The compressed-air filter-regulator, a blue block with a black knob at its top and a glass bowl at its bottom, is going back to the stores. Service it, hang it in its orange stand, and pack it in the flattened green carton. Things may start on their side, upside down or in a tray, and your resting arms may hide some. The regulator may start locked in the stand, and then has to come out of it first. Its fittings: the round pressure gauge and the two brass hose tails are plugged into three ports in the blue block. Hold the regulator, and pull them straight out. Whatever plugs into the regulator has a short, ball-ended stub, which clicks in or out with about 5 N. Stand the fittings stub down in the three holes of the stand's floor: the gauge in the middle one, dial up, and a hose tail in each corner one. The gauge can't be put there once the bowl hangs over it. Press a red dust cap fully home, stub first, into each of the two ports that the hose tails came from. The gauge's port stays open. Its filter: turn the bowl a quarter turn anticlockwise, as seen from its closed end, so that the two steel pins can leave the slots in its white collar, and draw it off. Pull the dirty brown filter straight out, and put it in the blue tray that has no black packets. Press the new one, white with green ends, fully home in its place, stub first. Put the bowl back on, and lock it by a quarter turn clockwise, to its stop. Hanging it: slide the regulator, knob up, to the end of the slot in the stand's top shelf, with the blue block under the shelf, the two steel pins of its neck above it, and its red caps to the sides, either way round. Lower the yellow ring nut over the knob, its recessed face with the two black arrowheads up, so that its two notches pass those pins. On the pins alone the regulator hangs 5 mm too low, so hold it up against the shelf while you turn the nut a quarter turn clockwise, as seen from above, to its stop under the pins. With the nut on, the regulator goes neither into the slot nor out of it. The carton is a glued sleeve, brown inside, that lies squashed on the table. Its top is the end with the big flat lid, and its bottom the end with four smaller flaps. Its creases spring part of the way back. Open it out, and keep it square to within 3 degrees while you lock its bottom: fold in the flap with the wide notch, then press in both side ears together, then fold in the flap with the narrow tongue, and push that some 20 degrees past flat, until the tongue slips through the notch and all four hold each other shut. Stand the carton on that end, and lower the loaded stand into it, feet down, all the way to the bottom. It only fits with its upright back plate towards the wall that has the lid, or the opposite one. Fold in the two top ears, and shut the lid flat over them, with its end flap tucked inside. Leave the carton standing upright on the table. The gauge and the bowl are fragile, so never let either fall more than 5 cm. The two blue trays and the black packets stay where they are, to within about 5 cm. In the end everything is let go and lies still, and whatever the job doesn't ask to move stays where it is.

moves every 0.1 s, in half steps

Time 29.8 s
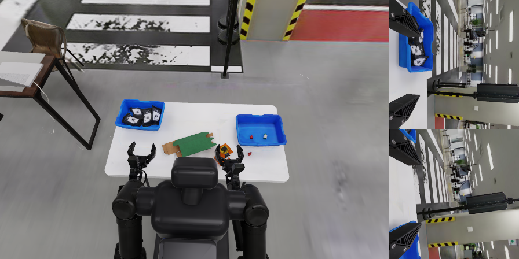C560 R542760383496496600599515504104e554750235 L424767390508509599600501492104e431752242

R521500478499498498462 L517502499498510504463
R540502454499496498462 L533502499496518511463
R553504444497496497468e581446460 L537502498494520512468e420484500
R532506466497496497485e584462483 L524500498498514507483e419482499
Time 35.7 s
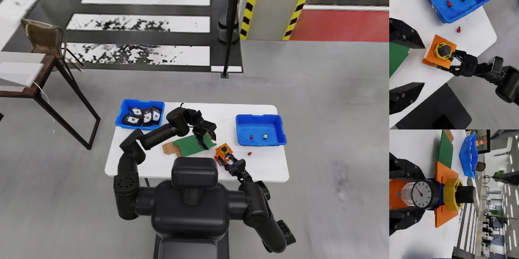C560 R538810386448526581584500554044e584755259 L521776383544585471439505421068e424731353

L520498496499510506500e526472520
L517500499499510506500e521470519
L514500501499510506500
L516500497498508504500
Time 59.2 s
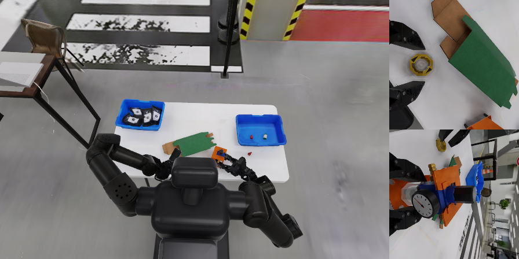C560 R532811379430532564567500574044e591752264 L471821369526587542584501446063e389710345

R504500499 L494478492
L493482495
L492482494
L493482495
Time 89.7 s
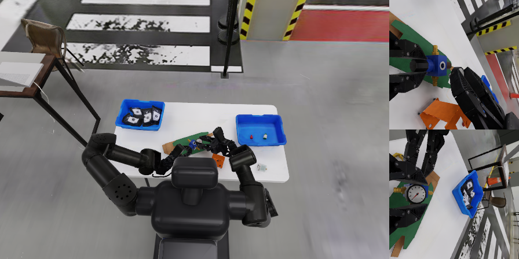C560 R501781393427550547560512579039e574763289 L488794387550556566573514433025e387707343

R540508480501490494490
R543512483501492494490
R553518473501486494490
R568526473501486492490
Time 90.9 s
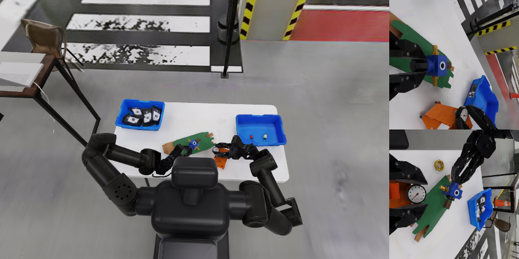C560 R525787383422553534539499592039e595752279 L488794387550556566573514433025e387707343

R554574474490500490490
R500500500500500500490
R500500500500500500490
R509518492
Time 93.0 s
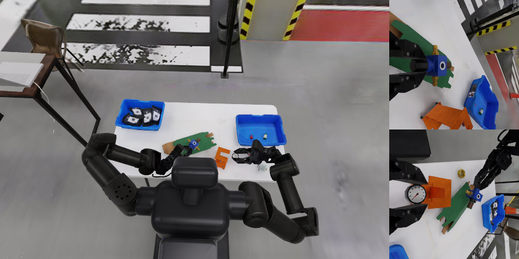C560 R553789371425561526532499595040e604742270 L488794387550556566573514433025e387707343

R495570497
R490570500e489514512
R487568500e489516514
R475566505
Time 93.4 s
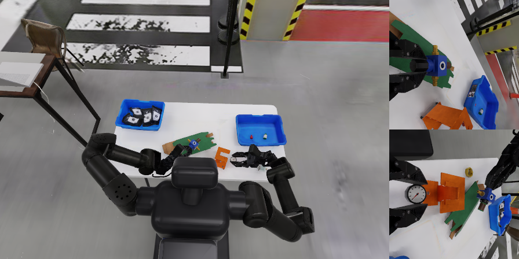C560 R551803372425561526533499595040e601745272 L488794387550556566573514433025e387707343

R462560510
R467538507
R468522508
R465516513
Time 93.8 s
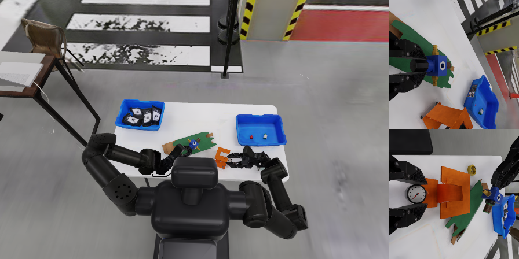C560 R545810374425561526533499595039e598749275 L488794387550556566573514433025e387707343

R462516510
R478510505
R481508502
R481508505
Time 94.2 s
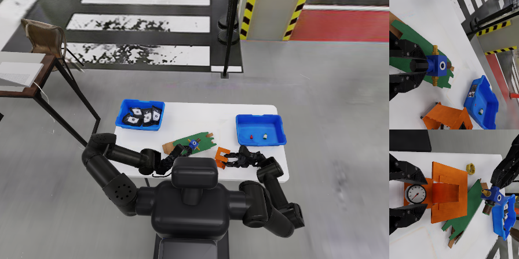C560 R540812375425561526533500595040e596751276 L488794387550556566573514433025e387707343

R478508505
R481508505
R484508503
R484506503
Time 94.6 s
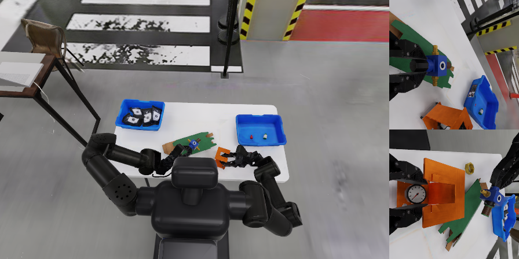C560 R537813376425561526532500595040e594752278 L488794387550556566573514433025e387707343

R485506504
R487506503
R493504501
R497502500
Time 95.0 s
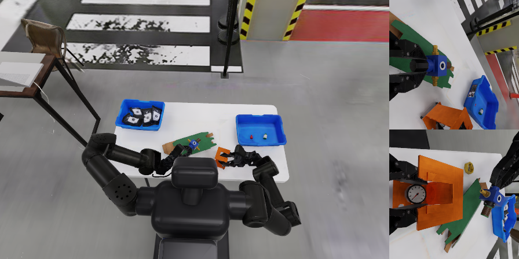C560 R535814377425561526532500595040e593753278 L488794387550556566573514433025e387707343

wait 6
R496500498
R495500497
R495504497
R497512497
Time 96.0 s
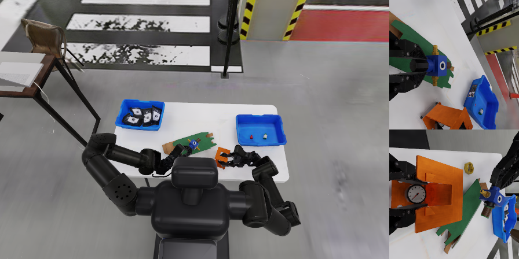C560 R535815376425561526532500595040e593753278 L488794387550556566573514433025e387707343

R499514498
R500512500
R500512500
R500512500
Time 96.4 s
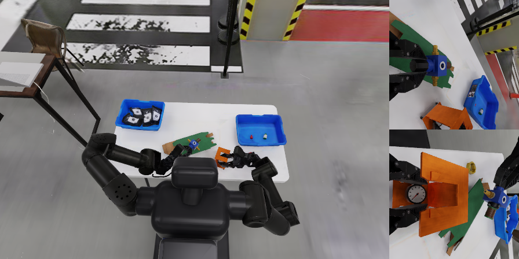C560 R535817376425561526532500595040e592754279 L488794387550556566573514433025e387707343

R500512500
R500512500
R500508500
R500500500
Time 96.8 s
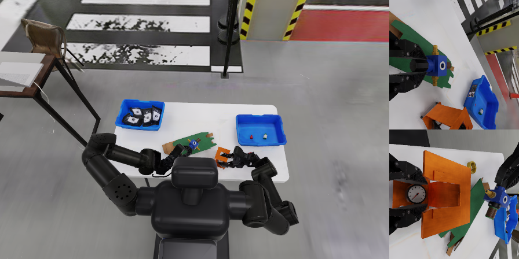C560 R535818377425560526532499595040e592754279 L488794387550556566573514433025e387707343

R500500500
hold
hold
hold
R500500500501500502514 L503492500488498489490
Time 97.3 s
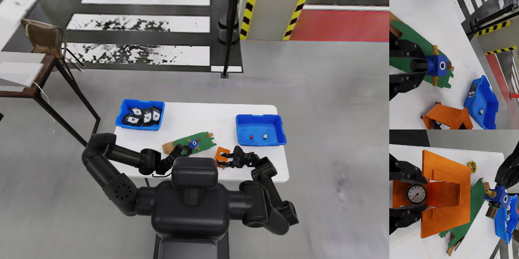C560 R534818377425560526532500595040e592754279 L488794386551557565573511432025e386707343

R500500500501500502514 L506484501479496478490
R525492490500500500512 L503474510479492474490
R549480481500500500505 L505476509476492473490
R563472472501502502479 L505476509477492475490
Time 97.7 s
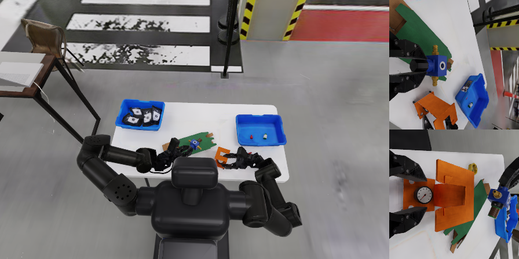C560 R540816374424560526532500595049e595752276 L490791386559558556575485436025e382706339

R557470466503502503478 L503474510480492475490
R540482473501502502484 L502482509487494485490
R533476468501502504494 L501484507489496486490
R534466457504504507500 L504482505486496483490
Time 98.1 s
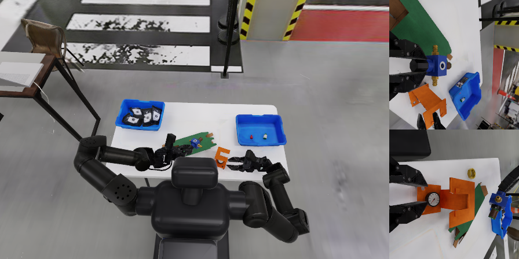C560 R548810367423557528534500594031e598747269 L491788386565556551574468441025e380705337

R542468453502506506500 L500482510486494483490
R522454461503510513500 L504482507483494483490
R506436472504514520500 L502480509481494480490
R499444480504512517500 L502482509486496483490
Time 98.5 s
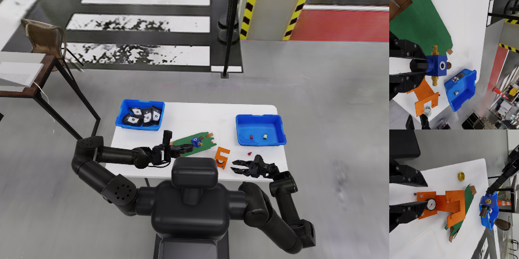C560 R551800360420548535541502591030e598743258 L492785387571553546571451449025e378705335

R486448496505512516500 L498484510487494485490
R472440510506514521500 L502482506482494481490
R472446510505512519500 L501486507486494483490
R469448512505512519500 L501486507487496485490
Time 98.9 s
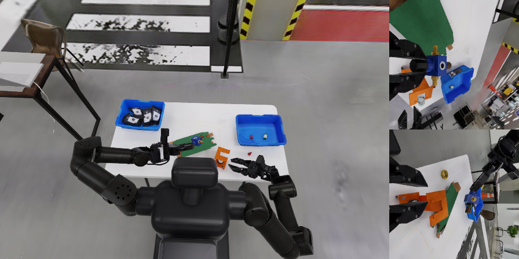C560 R546789362417536543548505587030e594744252 L493782387576550543565437457025e377705333

R463444518505514522500 L501486504483496483490
R464446516506514521500 L501484507485494484490
R464448519505514519500 L501484507486494483490
R459448523505514519500 L502484506485496481490
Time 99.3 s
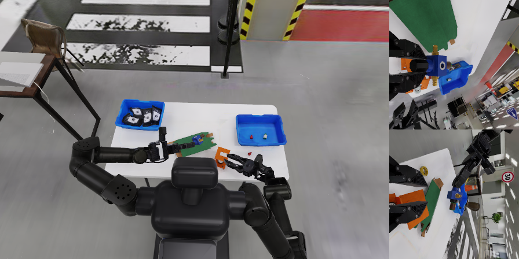C560 R539779366418523553556510582030e588747249 L494779387580545539557425467025e376705332

R456450523505512519500 L499486506483496483490
R453458528505510519500 L498490507492496491490
R448462535505510516500 L497496505
R447464536504508515500 L498498504
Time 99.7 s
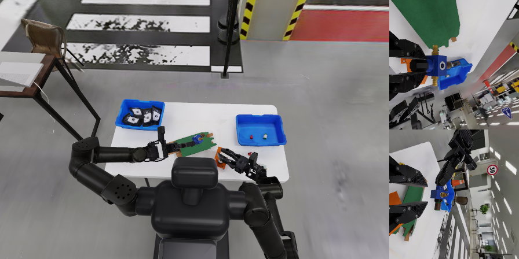C560 R529771372421512560561515578030e582751250 L494778388582542538554420472025e376705332

R448474540504506512500
R450484546503504510500 L498498504
R452488542502504509500
R469492528502502506500
